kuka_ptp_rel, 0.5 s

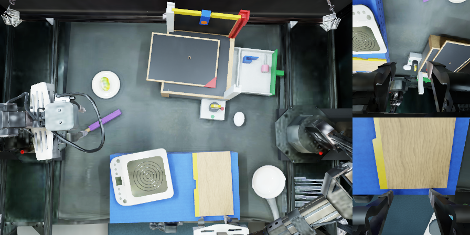R joints 39 18 2 -1 70 -51, -269 -133 101, 1 1 -100, 2 -100 -1, 64. L joints 6 -38 27 0 71 -2, 28 215 295, 6 -49 -87, 99 12 0, 45. Camera -4 5 848, 8 -2 -100, 0 -100 2

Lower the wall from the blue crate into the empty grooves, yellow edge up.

R: PTP_REL {A1 -1.39, A2 -1.42, A3 2.15, A4 0.01, A5 -0.75, A6 -1.40}
R: GRIP(64.2)
L: GRIP(46.4)
